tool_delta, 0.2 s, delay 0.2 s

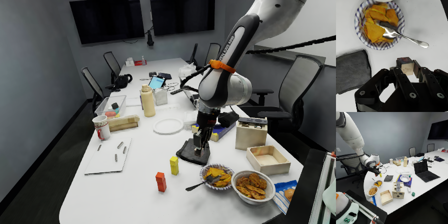R 84 462 586, -22 96 -15, -56 -25 -79, 32. Camera 630, -4 43 90, 99 10 0

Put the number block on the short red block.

R404594556494510466468
